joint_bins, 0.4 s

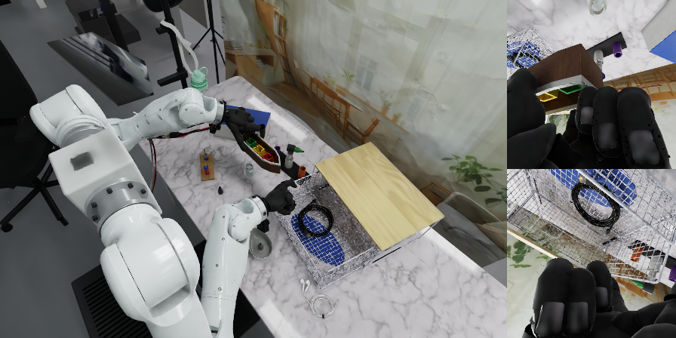R joints -98 -62 52 -120 -110 31 38, 410 -130 156, 43 21 -88, -90 24 -38, 82, tips -33 -97 195, -11 -192 208, 11 -119 114, 15 -111 103, 21 -115 96. L joints 80 -56 -70 -124 56 8 -52, 437 98 248, -1 -44 -90, 100 0 -1, 57, tips -47 117 206, -36 184 204, -11 118 119, -7 114 105, 2 117 92. Camera 42 -428 964, 37 47 -80, 79 -61 0

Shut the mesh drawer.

130 118 115 145 83 132 148 231 128 128 128 128 128 128 128 128 128 128 128 128 128 128 128 128 128 128 128 128 128 128 37 128 128 128 128 128 128 128 128 128 128 128 128 128 128 128
